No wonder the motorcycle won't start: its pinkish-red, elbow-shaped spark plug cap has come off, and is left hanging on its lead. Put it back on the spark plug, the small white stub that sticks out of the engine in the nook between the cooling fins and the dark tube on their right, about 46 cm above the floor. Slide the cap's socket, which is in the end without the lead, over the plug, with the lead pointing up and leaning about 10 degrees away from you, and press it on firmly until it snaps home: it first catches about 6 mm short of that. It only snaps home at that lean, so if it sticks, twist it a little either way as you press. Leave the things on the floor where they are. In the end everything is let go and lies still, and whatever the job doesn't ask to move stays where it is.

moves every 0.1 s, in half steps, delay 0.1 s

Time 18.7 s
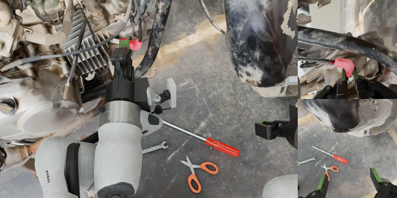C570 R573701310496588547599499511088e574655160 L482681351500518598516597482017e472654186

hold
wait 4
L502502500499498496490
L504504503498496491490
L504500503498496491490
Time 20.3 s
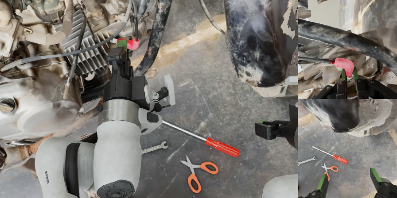C570 R573701310496588547599499511088e574655160 L480682352499520598522596481017e472653186

L483502505500498500490
L480502506498496500490
L478504506
L479504504
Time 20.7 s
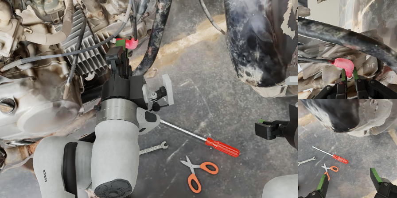C570 R573701310496588547599499511088e574655160 L479682352499520598522596480016e471652187

L479504504
L479504504
L479504504
L479504504
L479504504
L479504504
L479504504
L475504505500494500490
L470506506500492500490
L466506507500492500490
L462508509500492500490
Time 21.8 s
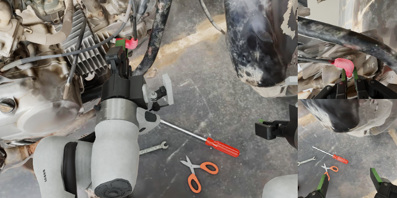C570 R573701310496588547599499511088e574655160 L479682352499520598522596480016e471652187

L457508510498492500490
L455508509498490500490
L453510511498490500490
L451510511498490500490
L451510511498490500490
L451510511498490500490
L451510511498490500490
L451510511498490500490
L451510511498490502490
L451510511498490502490
L451510511498490500490
L451510511498490500490
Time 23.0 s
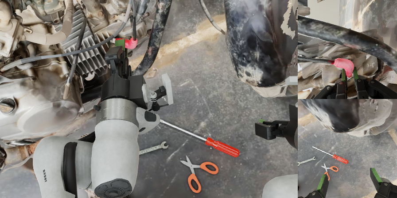C570 R573701310496588547599499511088e574655160 L479682352499520598522596481016e472652187

L449510510498490502490
L445512511498490502490
L442512513496488501490
L440512513496488501490
L438512512496488501490
L440512513496488501490
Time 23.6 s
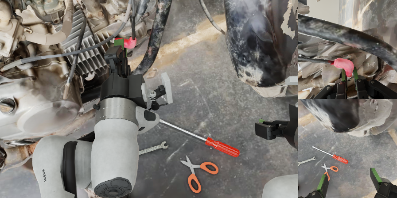C570 R573701310496588547599499511088e574655160 L478682352498521598522596480017e471652187

L445512509498490500490
L445512509498490500490
L445512509498490500490
L445512509498488502490
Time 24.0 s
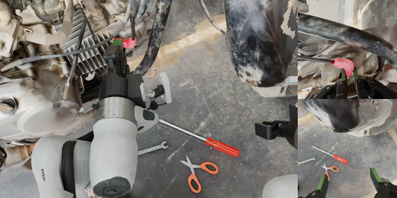C570 R573701310496588547599499511088e574655160 L478682352498521598522595480017e471652188

L445512509498488502490
L445512509498488502490
L447512510498490500490
L447512510498490500490
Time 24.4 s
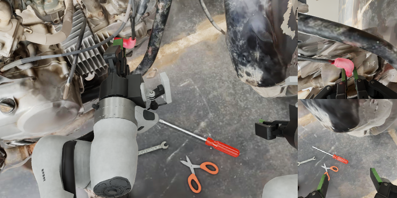C570 R573701310496588547599499511088e574655160 L478682352498521598522596480017e471652187

L458508508498492500490
L471506504498494500490
L484504501498496500490
L495500497498498500490
L503498495
L512498492
L516496491
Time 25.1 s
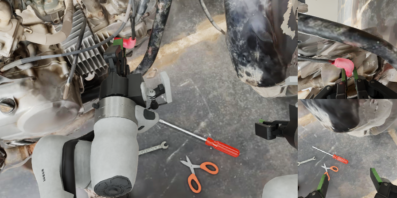C570 R573701310496588547599499511088e574655160 L478682352497522597522595479017e471652187

L523494488
L523494488
L523494488
L522494490
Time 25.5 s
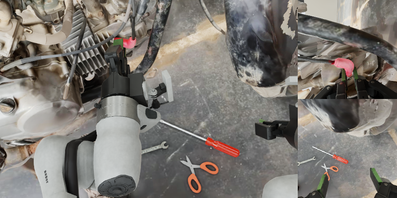C570 R573701310496588547599499511088e574655160 L478682352495523597522595479016e472653186

L522494490
L522494490
L522494490
L522494490
L522494490
L508498489500502498517
L494500491498500498517
L496498479498500500517
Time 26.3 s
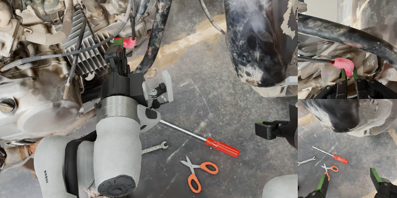C570 R573701310496588547599499511088e574655160 L478682352495523597522595478021e472653185

L495496475498500500508
L500490461
L500486449
L501486433
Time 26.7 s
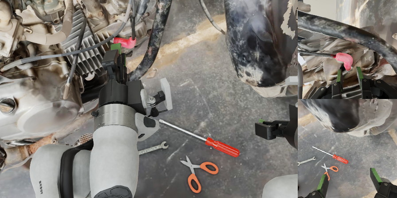C570 R573701310496588547599499511088e574655160 L478681346496524597522595477033e469653179

L502484429
L498484436
L499486445
L497490463
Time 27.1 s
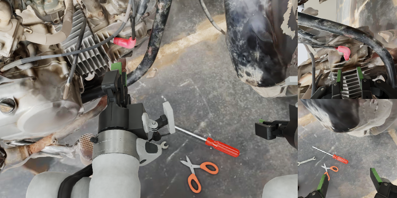C570 R573701310496588547599499511088e574655160 L479678332496524597522595477033e465657164

L497492473
L498496489
L498498498
hold
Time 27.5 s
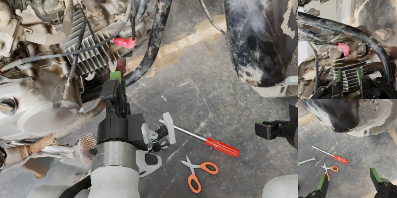C570 R573701310496588547599499511088e574655160 L479677327496524597522595477033e462659159

hold
hold
hold
hold
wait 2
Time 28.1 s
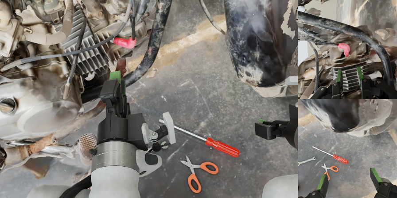C570 R573701310496588547599499511088e574655160 L478676328496524597522595478033e463659158

hold
hold
hold
hold
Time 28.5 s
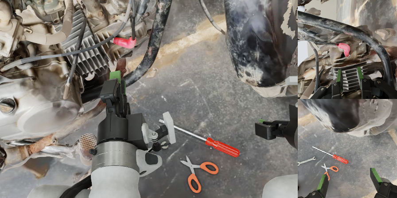C570 R573701310496588547599499511088e574655160 L478676328496524597522595478033e463659158

hold
hold
hold
hold
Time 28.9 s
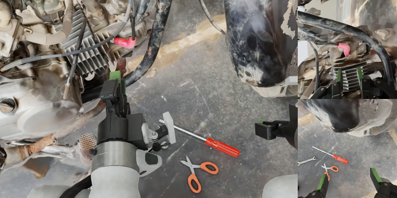C570 R573701310496588547599499511088e574655160 L478676328496524597522595478033e463659158

done
